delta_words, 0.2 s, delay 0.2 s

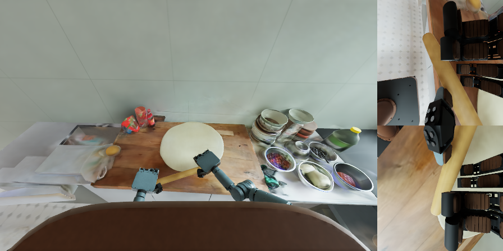R 83 759 386, 14 99 -1, 14 -3 -99, 31, tips -72 -75 107, -78 -119 114, -52 -122 109, -14 -82 62, 5 -92 53. L -195 760 294, -12 99 -5, -30 1 95, 30, tips -72 79 103, -76 125 112, -49 124 107, -12 82 61, 8 91 53. Base. Camera 819, 0 71 71, 100 0 0

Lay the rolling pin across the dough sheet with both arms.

R away 1 tipaway 0 close 22t500499500i500500500m500500500r500500500l500500500 L right 0 close 22t499500500i500500500m500500500r500500500l500500500 B508494500
